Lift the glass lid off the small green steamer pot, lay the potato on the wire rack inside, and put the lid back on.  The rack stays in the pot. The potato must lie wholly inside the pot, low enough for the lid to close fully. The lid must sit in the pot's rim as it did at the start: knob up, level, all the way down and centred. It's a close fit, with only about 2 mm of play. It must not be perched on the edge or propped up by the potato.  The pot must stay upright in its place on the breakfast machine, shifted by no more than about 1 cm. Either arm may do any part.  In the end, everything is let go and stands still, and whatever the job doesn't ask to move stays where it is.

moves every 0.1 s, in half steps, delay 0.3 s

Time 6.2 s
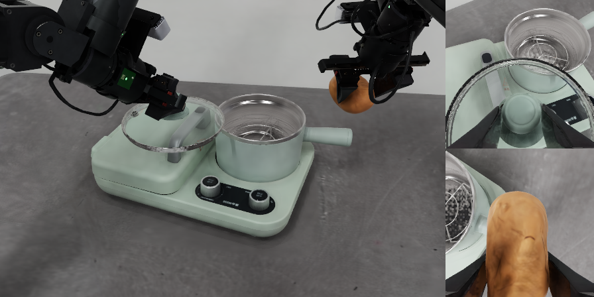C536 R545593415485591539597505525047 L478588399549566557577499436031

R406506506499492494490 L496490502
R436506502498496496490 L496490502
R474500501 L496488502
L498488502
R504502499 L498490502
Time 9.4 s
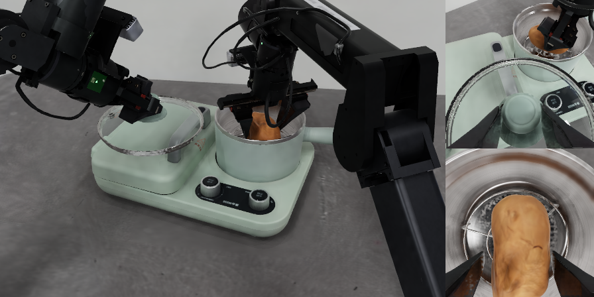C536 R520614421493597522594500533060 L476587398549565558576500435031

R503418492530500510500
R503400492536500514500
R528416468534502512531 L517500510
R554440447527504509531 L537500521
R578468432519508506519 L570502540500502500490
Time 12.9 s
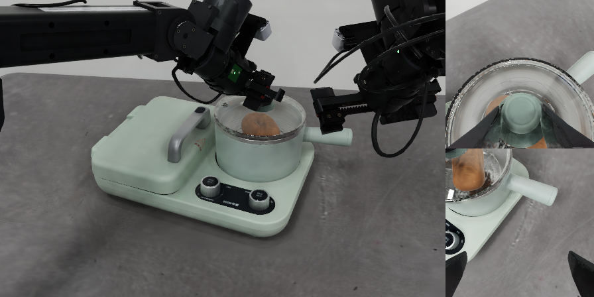C536 R549591391487583554597500524091 L518597422552566554572500430031

L500504500
L498502500
hold
hold
hold
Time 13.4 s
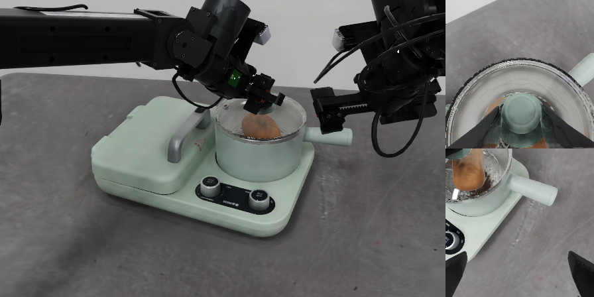C536 R549591391487583554597500524091 L519599423553565555572500430031

hold
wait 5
L498502498498500500514
L500502498498500500512
L500502498498500500511
L500504498
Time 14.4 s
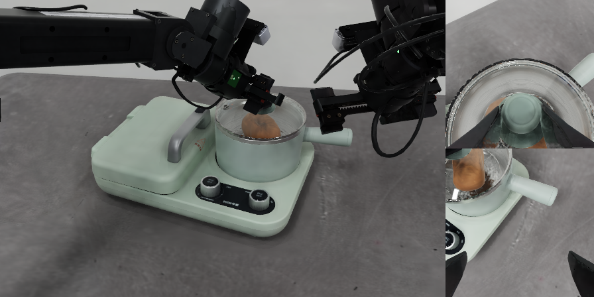C536 R549591391487583554597500524091 L519599423553565555572500430032

L502504498
hold
hold
L488484483500500500540
L474466471500500500540
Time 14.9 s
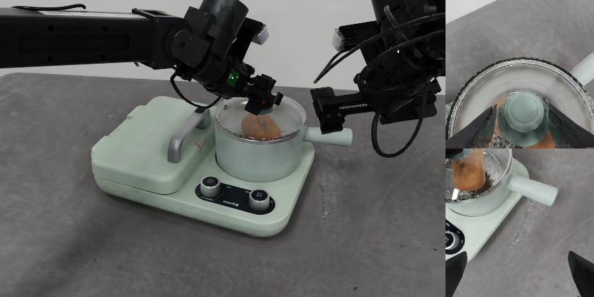C536 R549591391487583554597500524091 L518599423553565555572500430042

L451436448500500500536
L437422435500500500517
L444436443500500500507
L458458457
L479490478
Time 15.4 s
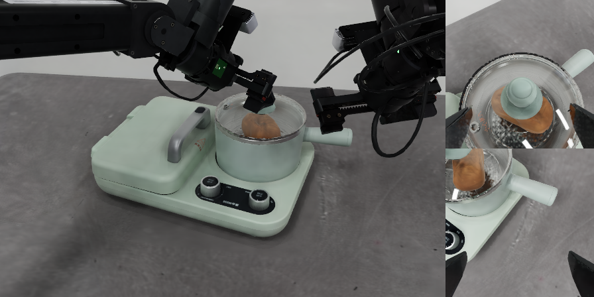C536 R549591391487583554597500524091 L510588414554564555572499430090

L491502491
L498504496
L498504498
L498504498
hold
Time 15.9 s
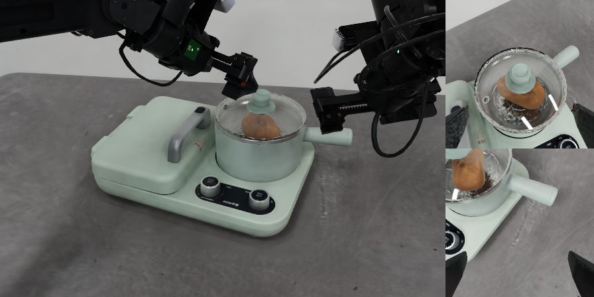C536 R549591391487583554597500524091 L505582409554564555572499430090

hold
hold
hold
hold
hold
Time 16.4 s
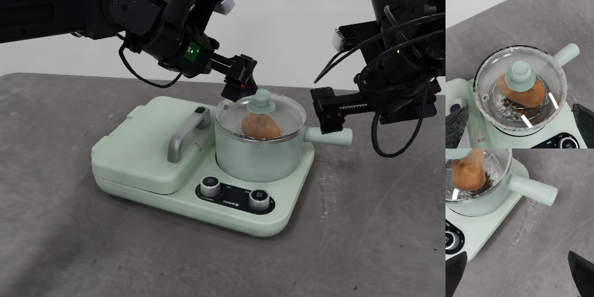C536 R549591391487583554597500524091 L505583409553565554572499430090

hold
hold
hold
hold
hold
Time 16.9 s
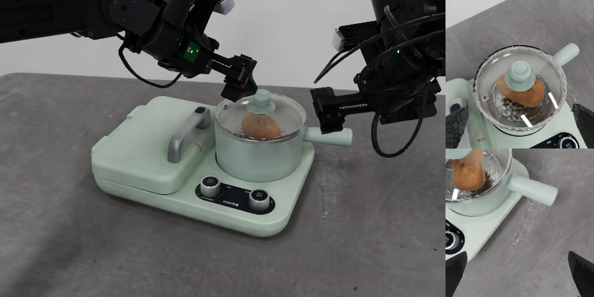C536 R549591391487583554597500524091 L505583409553565554572499430090

hold
hold
hold
hold
hold
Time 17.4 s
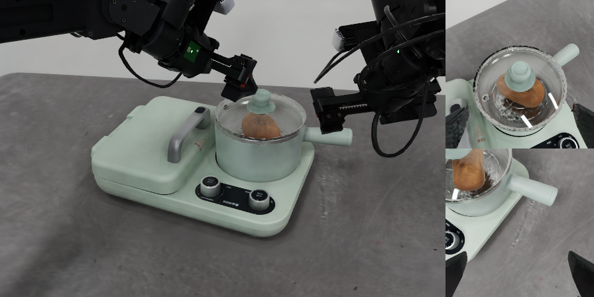C536 R549591391487583554597500524091 L505582409554565554572499430090

done
